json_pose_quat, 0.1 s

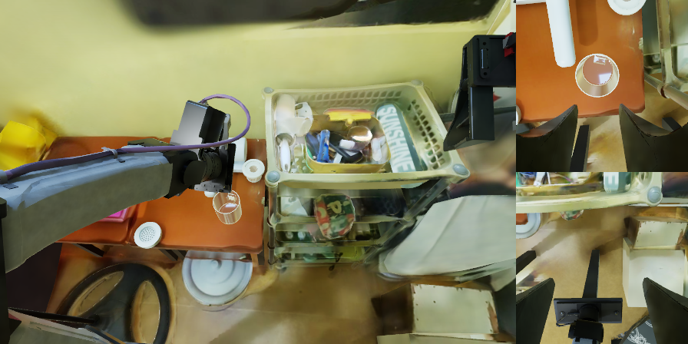R 271 -268 471, 47 -1 -88, -1 -100 0, 87. L 359 114 207, 57 -6 -82, -9 -100 1, 41. Camera 53 -13 724, 54 6 -84, 6 -100 -4
{"right": {"position": [0.271, -0.268, 0.471], "rotation": [0.002, 0.970, -0.005, 0.244], "gripper": 0.087}, "left": {"position": [0.359, 0.114, 0.207], "rotation": [0.020, 0.954, -0.040, 0.297], "gripper": 0.041}}

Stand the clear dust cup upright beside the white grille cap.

{"left": {"position": [0.366, 0.098, 0.170], "rotation": [0.011, 0.953, -0.038, 0.300], "gripper": 0.040}}
